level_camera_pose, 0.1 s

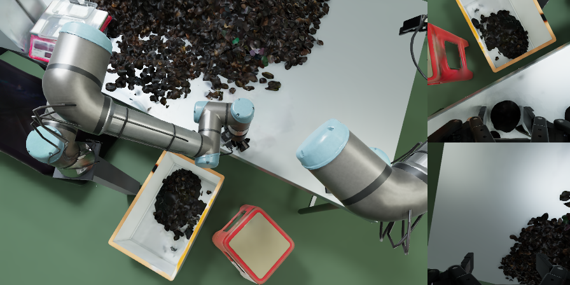R 628 587 569, 2 88 47, -100 -1 5, 88. L 100 991 350, 0 100 0, -58 0 82, 56. Camera 1009, 1 94 33, 100 -1 0
R657647392502588547400499505088 L525748338500600500442500582056

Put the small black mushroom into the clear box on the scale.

L525748338500600500442500582057
